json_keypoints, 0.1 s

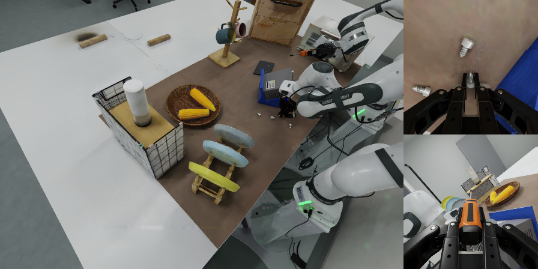R 435 -56 237, 34 93 12, 77 -20 -60, 25. L 343 167 17, 8 -14 -99, 84 -52 14, 14. Camera 254 958 743, 34 -44 -83, -72 -69 8
{"right": {"points": [394.4, -168.4, 222.4, 417.5, -51.9, 250.8, 452.2, -60.8, 223.7]}, "left": {"points": [333.2, 183.5, 135.2, 357.2, 157.9, 19.2, 328.6, 175.4, 14.4]}}

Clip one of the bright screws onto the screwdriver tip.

{"right": {"points": [395.4, -168.1, 222.8, 428.0, -54.0, 243.7, 443.7, -58.1, 231.6]}, "left": {"points": [331.0, 187.1, 176.6, 347.8, 166.3, 59.2, 331.3, 177.5, 56.6]}}
